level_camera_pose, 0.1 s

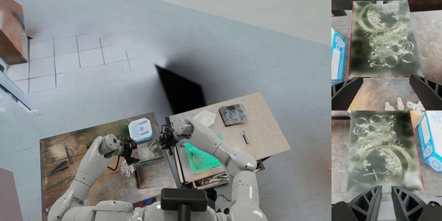R 8 1188 413, -48 87 -11, -22 0 97, 12. L -146 1187 367, 48 87 11, 23 0 -97, 79. Camera 1241, 2 88 48, 100 -2 0
R502797353452587489478500597012 L463797342548587511523500403079

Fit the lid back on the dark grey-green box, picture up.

R501797353451587488477500597012 L464796342549587511523500403078
